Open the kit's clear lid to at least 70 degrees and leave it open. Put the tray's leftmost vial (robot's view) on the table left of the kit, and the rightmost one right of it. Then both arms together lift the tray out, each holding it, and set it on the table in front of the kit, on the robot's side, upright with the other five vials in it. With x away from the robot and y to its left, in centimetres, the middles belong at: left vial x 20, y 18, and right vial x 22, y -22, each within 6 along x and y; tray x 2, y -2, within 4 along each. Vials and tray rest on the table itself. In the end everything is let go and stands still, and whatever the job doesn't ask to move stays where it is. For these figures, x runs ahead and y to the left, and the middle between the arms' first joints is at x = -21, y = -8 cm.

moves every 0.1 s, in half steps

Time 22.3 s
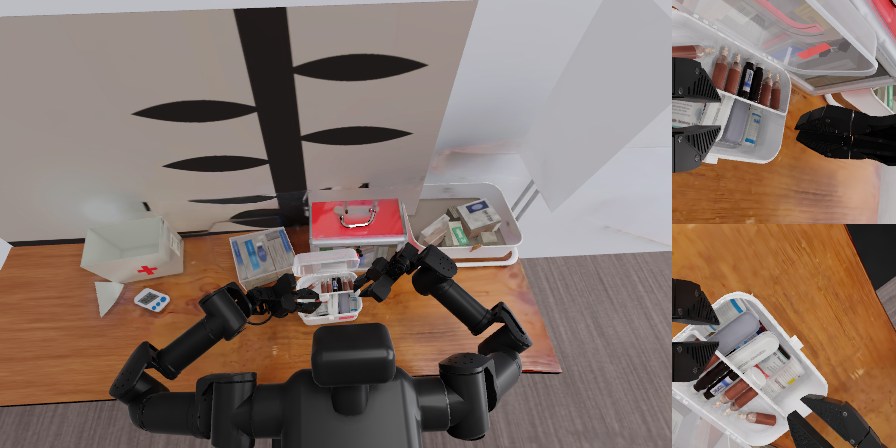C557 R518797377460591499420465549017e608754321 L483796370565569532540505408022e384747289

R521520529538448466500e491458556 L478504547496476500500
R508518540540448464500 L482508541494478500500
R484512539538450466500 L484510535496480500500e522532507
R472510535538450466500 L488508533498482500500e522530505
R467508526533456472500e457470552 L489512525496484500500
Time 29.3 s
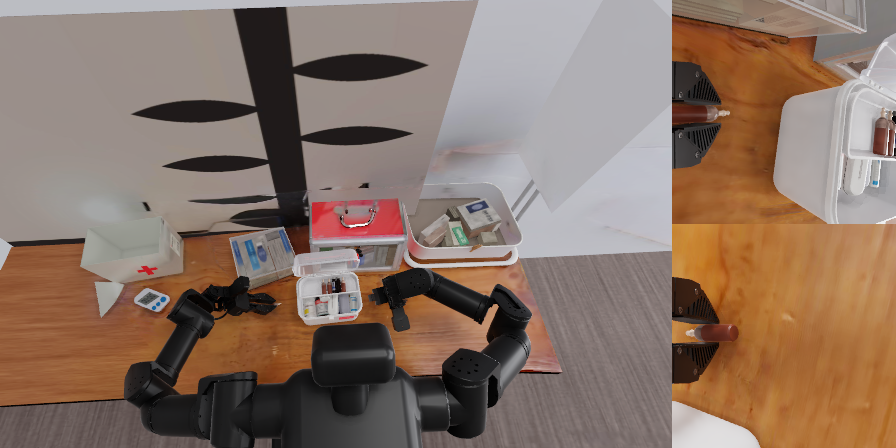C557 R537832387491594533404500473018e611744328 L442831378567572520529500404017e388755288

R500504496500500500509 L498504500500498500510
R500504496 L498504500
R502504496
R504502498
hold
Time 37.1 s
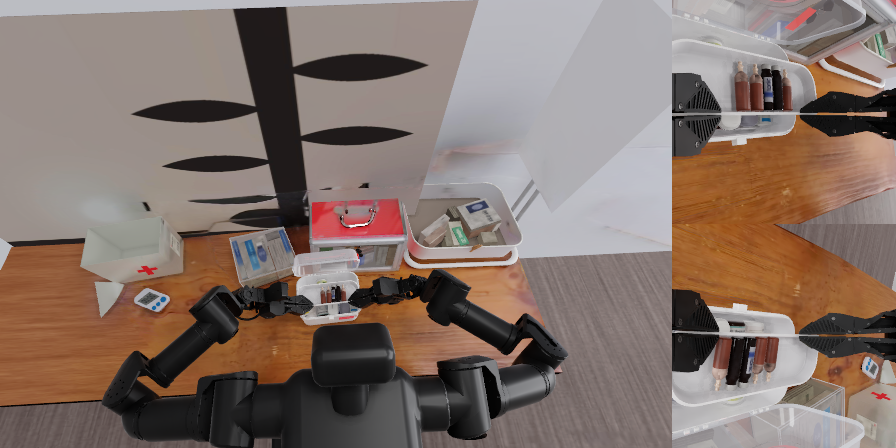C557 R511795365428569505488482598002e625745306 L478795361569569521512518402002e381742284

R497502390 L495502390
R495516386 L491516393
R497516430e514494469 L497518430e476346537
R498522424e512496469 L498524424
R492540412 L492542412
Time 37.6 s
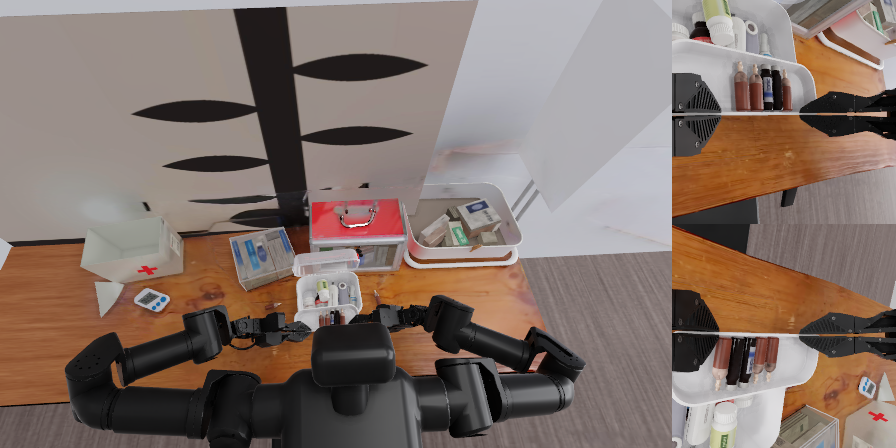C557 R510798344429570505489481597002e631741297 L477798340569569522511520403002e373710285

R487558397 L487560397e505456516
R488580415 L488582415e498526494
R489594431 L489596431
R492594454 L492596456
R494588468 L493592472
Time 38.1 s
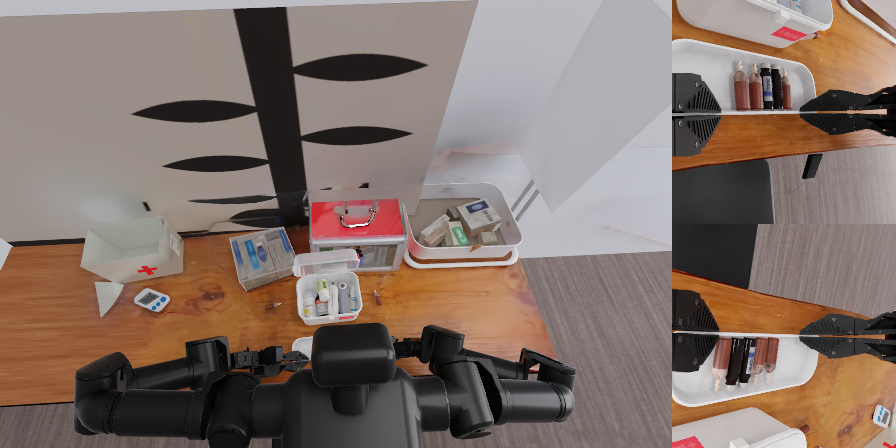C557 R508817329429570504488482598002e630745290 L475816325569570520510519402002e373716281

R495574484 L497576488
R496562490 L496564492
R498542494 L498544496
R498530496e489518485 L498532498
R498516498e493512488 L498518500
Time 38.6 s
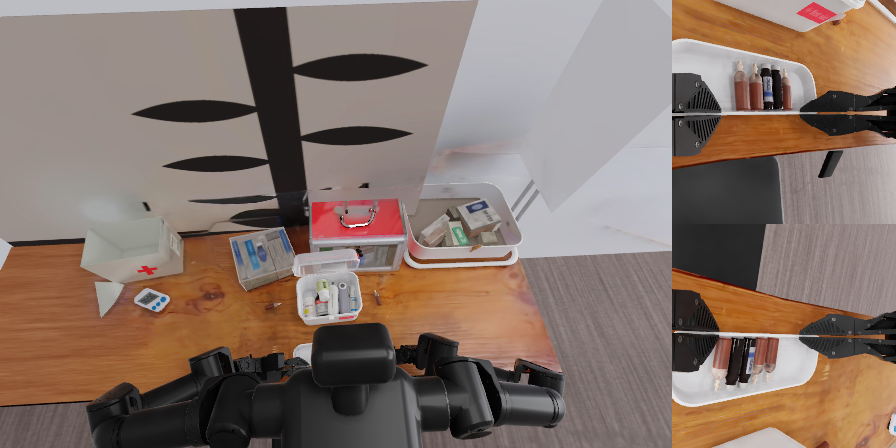C557 R508831328429570504488482598002e626751287 L474830323569570520511518402002e376734269

R498506496 L500508498
R498500496 L500504498
R498500496 L500504498
R498502496 L500504498
R498502496 L500504498
R498500496 L500504498
R498500496 L500504498
R498500496 L500504498
R498500496 L500504498
R498500496 L500504498
R498500496 L500504498
R498500496 L500504498
R498500496498500500518 L500504498500500500519
R498500496498500500518 L498504498500500500519
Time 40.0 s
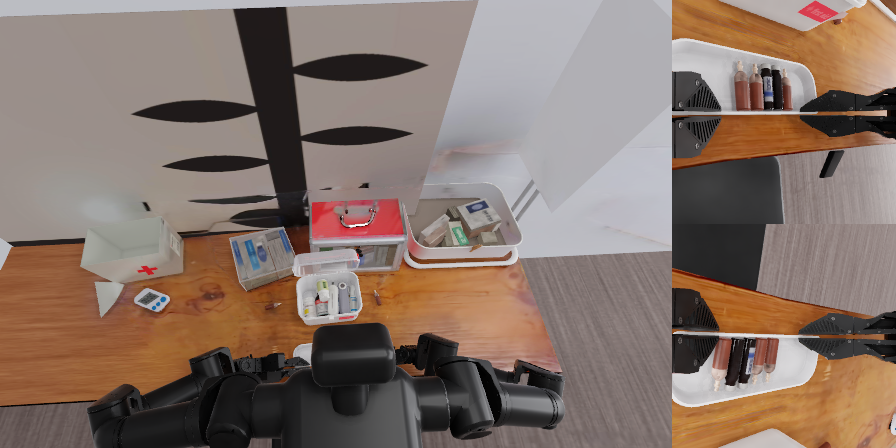C557 R508831328429570504488482598009e626752287 L474831323569570520511518402009e377735268

R498500498500500500515 L498502498500500500515
R500500498500500500506 L500500498500500500506
hold
hold
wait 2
R500484498 L500482496
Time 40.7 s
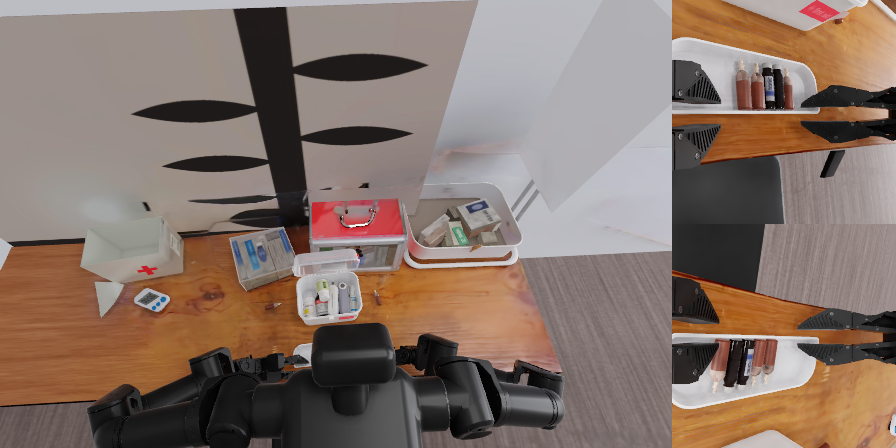C557 R507831327429570503488483598019e627751287 L474831323569570520511518402019e376732270

R502468494 L502466494
R514446495 L490446490
R526434495 L479434485
R532440498 L473444483
R534452498 L473456481
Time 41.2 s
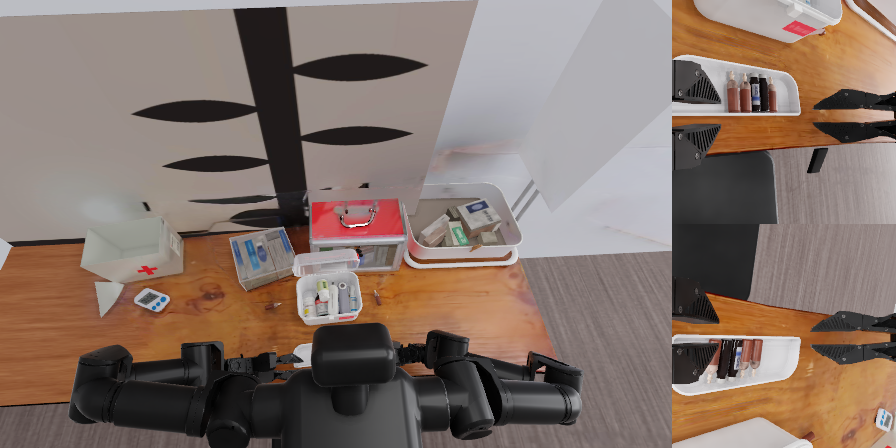C557 R512817325428570503488483598019e632741288 L470817320569569521511518402019e374710286

R522476499 L482478489
R508494500 L494494496
hold
hold
hold
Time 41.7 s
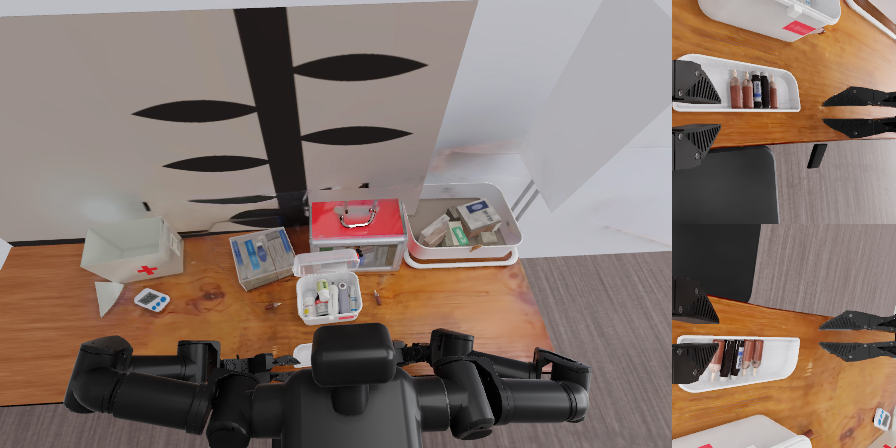C557 R514815325429570503488483598019e634736289 L468815319569570520511517402019e374704290

hold
hold
hold
hold
hold
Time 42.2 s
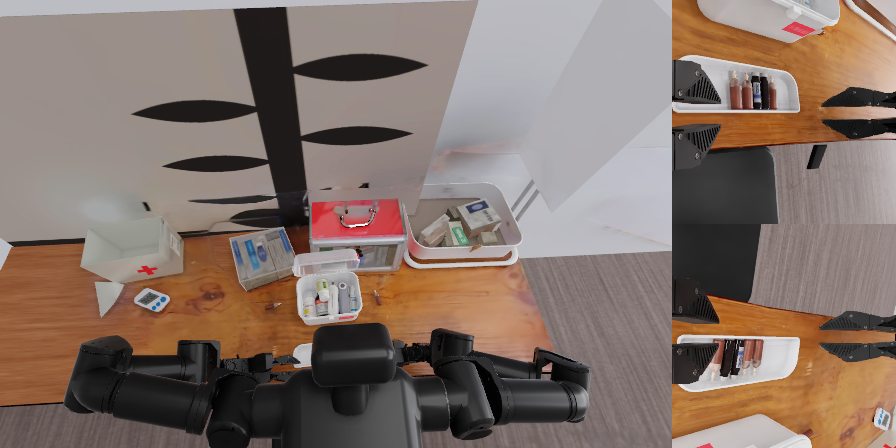C557 R514815325428570504488483598019e634736289 L469815319569570520511518402019e374704290

hold
hold
hold
hold
hold
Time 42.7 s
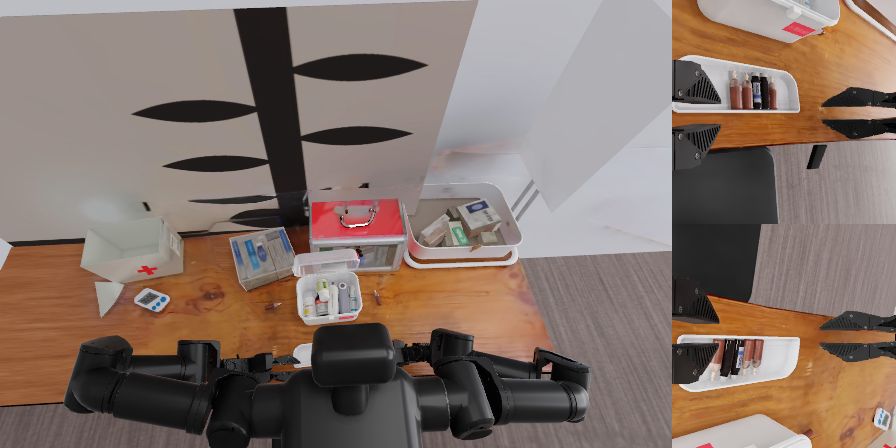C557 R514815325429570504488483598019e634736289 L469815319569570520511518402019e374704290

done
